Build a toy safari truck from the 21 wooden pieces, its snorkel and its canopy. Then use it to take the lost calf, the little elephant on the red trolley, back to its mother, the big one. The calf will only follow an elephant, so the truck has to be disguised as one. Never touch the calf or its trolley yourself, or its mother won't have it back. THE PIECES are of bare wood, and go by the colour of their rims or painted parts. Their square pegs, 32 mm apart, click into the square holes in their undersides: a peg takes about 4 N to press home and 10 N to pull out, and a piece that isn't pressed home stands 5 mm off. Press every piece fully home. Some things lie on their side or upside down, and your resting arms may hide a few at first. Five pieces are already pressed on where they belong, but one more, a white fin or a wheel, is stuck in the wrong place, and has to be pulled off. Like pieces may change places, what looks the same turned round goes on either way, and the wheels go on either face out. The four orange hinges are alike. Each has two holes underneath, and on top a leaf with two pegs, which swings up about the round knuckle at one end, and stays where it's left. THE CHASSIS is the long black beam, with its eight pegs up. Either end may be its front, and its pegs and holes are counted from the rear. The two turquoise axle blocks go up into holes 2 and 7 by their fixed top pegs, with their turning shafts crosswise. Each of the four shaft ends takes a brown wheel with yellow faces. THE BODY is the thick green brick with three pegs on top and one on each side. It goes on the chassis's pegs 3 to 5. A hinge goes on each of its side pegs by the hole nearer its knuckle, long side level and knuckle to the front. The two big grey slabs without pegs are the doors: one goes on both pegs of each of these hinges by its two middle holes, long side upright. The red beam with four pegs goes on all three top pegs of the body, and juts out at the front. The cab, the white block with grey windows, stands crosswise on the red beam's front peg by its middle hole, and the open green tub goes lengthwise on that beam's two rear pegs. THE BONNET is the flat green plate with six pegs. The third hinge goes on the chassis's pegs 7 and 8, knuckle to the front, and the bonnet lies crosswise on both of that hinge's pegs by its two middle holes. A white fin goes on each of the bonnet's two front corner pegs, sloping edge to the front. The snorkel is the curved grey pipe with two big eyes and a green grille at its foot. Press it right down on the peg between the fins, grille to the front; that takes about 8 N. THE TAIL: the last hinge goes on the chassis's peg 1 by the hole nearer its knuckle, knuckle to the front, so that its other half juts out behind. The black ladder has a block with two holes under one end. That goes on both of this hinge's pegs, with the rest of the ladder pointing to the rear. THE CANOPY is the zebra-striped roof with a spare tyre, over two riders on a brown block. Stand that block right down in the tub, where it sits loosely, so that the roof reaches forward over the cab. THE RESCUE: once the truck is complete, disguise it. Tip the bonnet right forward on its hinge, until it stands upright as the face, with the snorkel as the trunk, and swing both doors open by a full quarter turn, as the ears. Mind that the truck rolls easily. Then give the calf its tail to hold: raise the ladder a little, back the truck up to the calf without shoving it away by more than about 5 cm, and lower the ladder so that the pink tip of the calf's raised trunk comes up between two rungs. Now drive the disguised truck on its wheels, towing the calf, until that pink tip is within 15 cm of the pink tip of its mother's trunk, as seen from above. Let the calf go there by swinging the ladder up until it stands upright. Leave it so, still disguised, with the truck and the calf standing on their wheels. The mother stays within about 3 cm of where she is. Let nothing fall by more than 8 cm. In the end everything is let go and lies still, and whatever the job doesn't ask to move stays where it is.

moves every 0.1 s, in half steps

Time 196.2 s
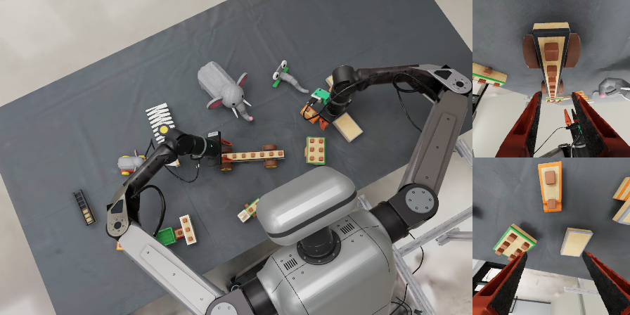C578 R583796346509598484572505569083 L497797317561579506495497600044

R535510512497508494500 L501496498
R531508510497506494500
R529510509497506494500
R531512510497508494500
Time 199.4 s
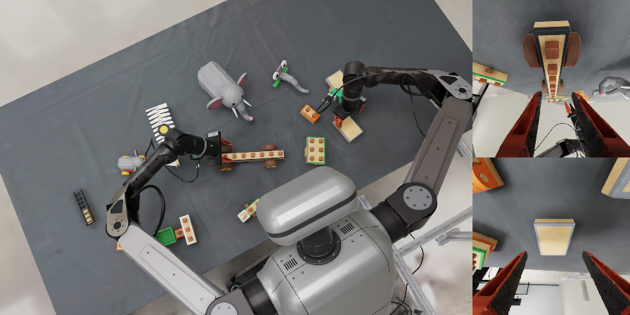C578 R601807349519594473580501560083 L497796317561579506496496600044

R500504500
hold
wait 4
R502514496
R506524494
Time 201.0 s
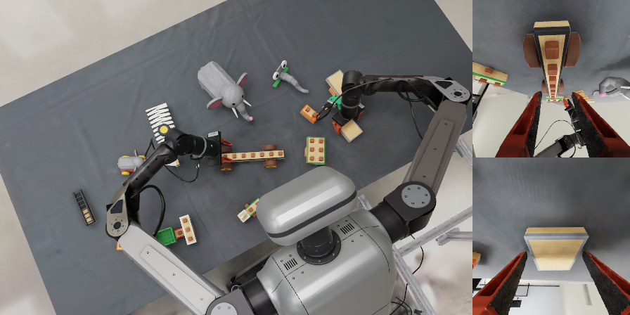C578 R603818347520594473580500560083 L497796317561579506496496600044

R504516493500500500467
R502506496500500500467
R500500500500500500480
R500500500500500500489
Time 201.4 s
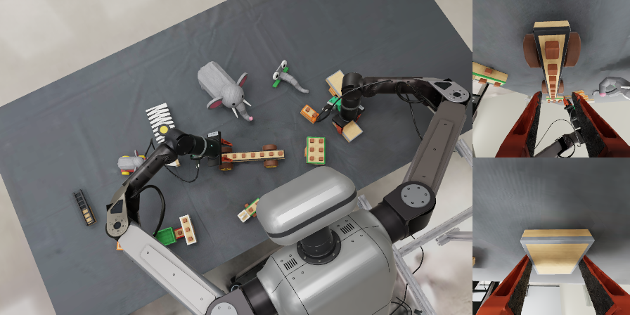C578 R603819346520594473580500560063 L497796317561579506496496600044

R500500500500500500489
R500500500500500500489
R500488500
R500476500
R500468500
R499474502
R500472504504506502490
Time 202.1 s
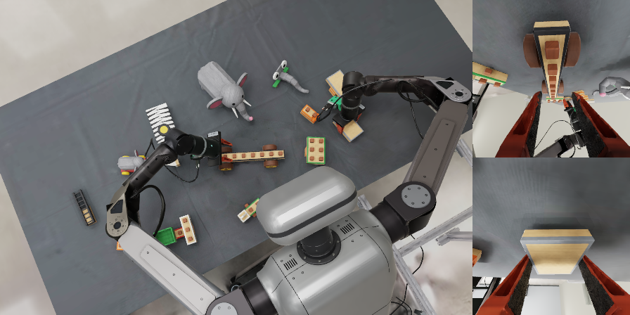C578 R603816346520594473580500560063 L497796317561579506496496600044

R501468503504510502490
R501462503504512502490
R502470505504510500490
R496474503506520501490
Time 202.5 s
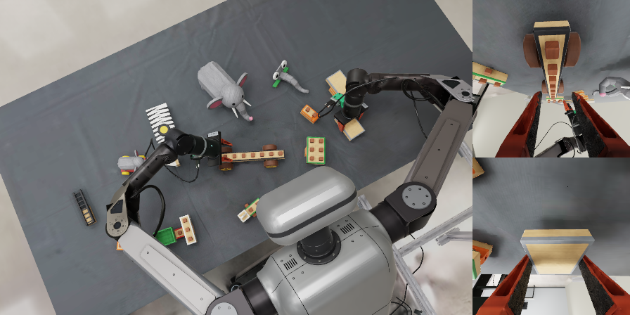C578 R603811346517595474585499553063 L497796317561579506496496600044

R491476500508532502490
R487476502509538505490
R486476504509538505490
R483478502507540504490
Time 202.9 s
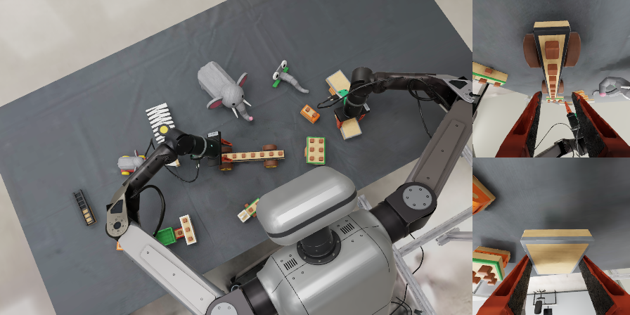C578 R600808345509596475596498528063 L497796317561579506496496600044

R481478501504538505490
R479480500504538505490
R477482501503540504490
R475484500500538504490
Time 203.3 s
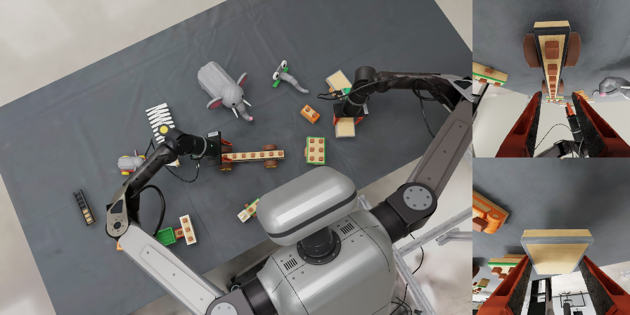C578 R596805345501597476600499500063 L497796317561579506496496600044

R474484502500538504490
R472484501500538504490
R470486500500538504490
R469486499498538504490
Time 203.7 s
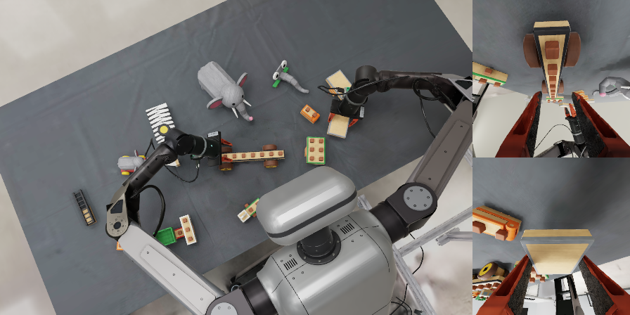C578 R591804345493597476597501475063 L497796317561579506496496600044

R469486499495536504490
R478490499498522504490
R477490501496520503490
R472490501496526503490
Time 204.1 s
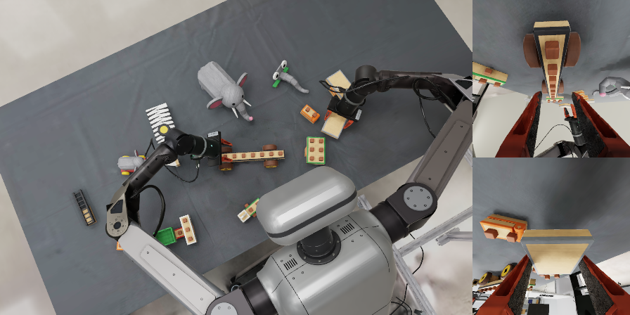C578 R586803345486596476588501453063 L497796317561579506496496600044

R472490501496524503490
R472492501496520503490
R468492501494524503490
R463490501494524503490
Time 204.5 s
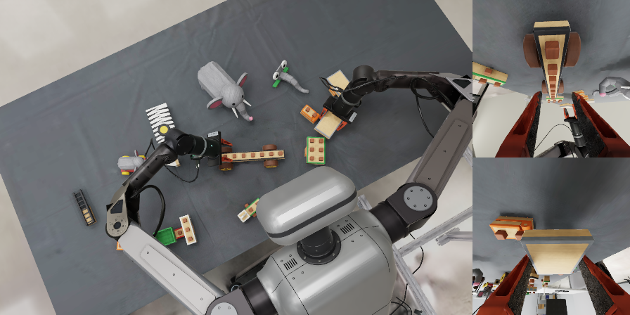C578 R581802345481595475579499438063 L497796317561579506496496600044

R464492503496514503490
R465492506500504504490
R463492505
R463492505500502504490
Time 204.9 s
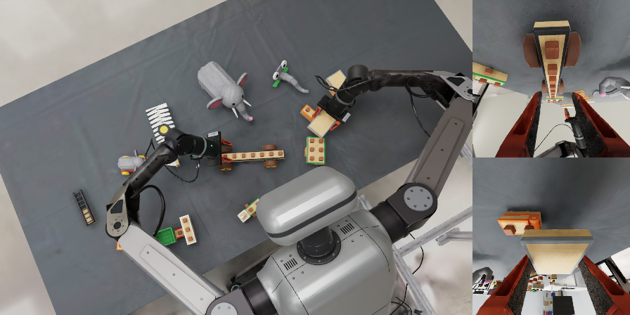C578 R575801345479594475576500435063 L497796317561579506496496600044

R461494504
R473494504
R475494505
R475496509
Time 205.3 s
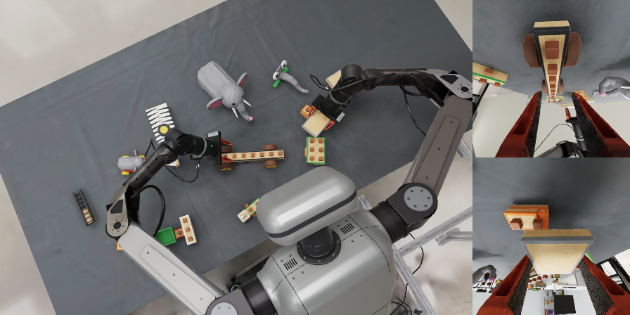C578 R571801345478594474576500435063 L497796317561579506496496600044

R472496510501498503490
R471496507
R474494506
R477494506501498503490
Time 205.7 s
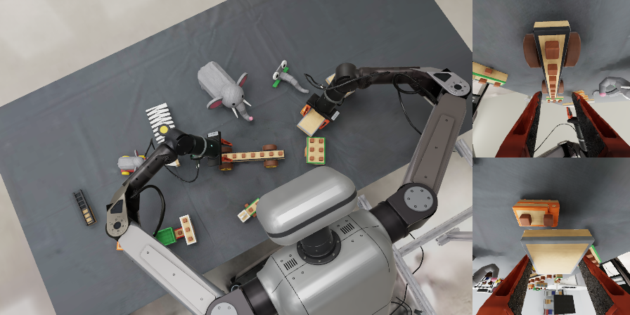C578 R567802347477594474576501435063 L497796317561579506496496600044

R479494505
R484496509
R489498512
R492498514
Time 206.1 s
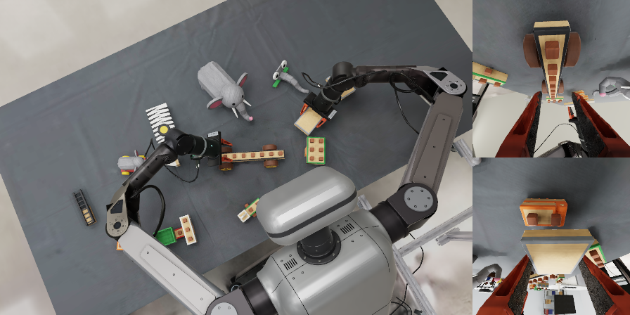C578 R565802348477594474576501435063 L497796317561579506496496600044

R492498511500502500490
R492498511
R493496510500502500490
R495496509
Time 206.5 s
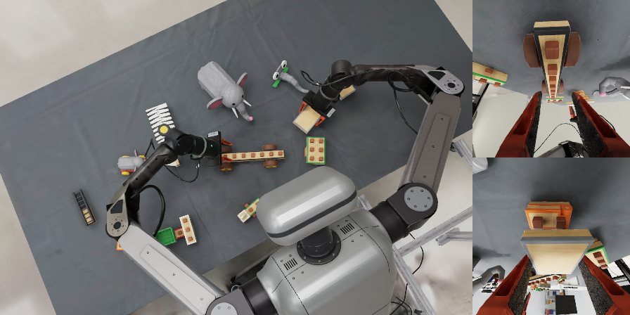C578 R564803350477594475575501434063 L497796317561579506496496600044

R495496509
R494496508502502501490
R497496505
R500496504
R501496507
R501496507
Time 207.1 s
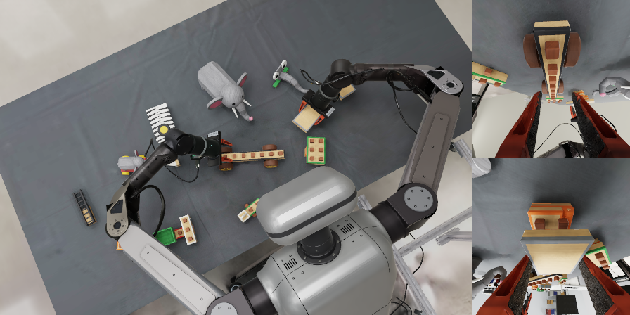C578 R564803351477594475575501434063 L497796317561579506496496600044

R502498508
R502498508
R503498506
R502498505
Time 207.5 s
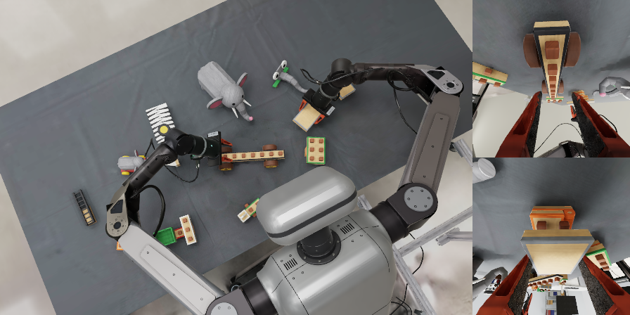C578 R564803352477594475575501434063 L497796317561579506496496600044

R502498505
R503498506500502500490
R503498504
R503498504
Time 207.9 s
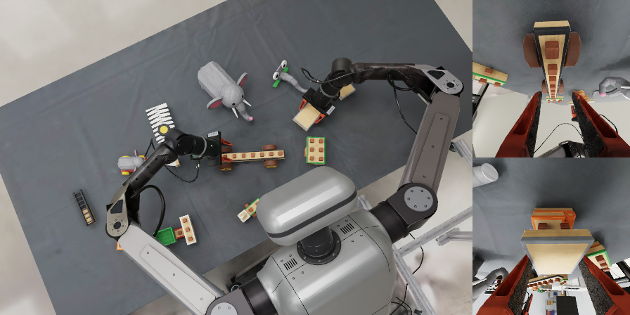C578 R564804352477594476575501434063 L497796317561579506496496600044

R501496503
R502496501
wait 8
R503500506
R506500510
R507500513
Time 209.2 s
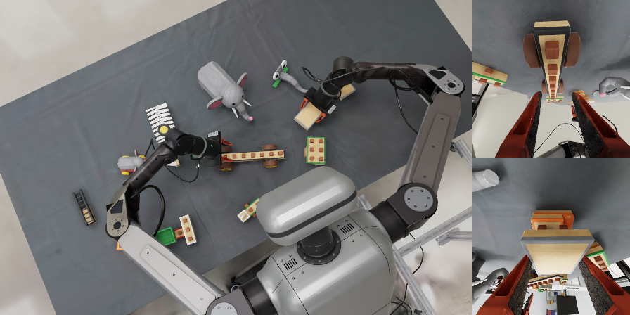C578 R565803353477594475575501434063 L497796317561579506496496600044

R509502514
R508502511
R507502508
R507502508
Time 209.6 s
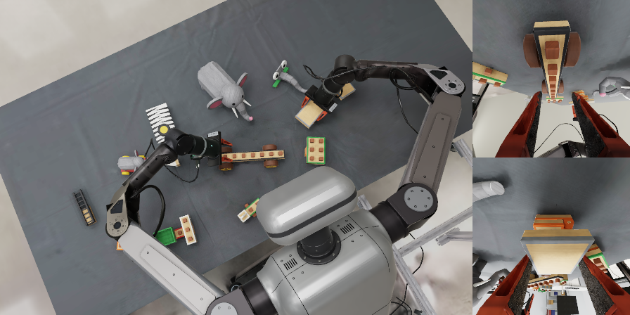C578 R566804355477594475575501434063 L497796317561579506496496600044

R507502508
R506502506
R506502506
R506502506
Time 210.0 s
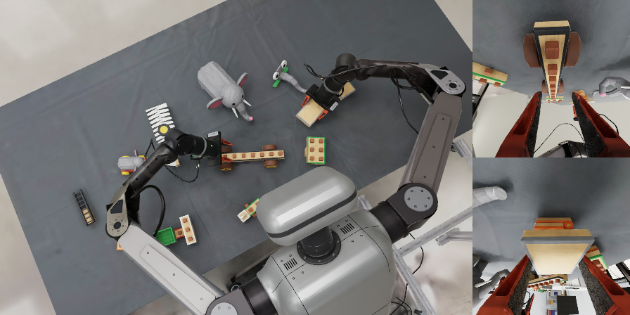C578 R567804356476594475575501433063 L497796317561579506496496600044

R506502506
R506504506
R504504505
R504504505
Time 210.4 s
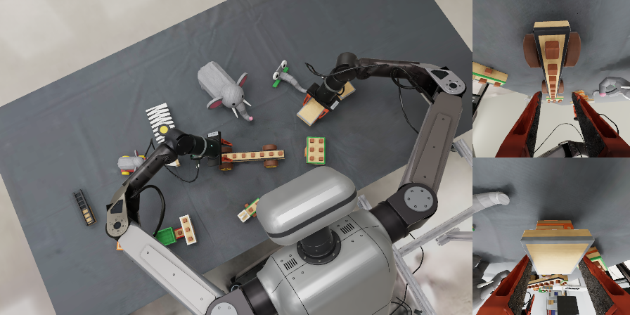C578 R568804357476594476575502433063 L497796317561579506496496600044

R505504503
R504506502
R504508500499500497490
R504508500
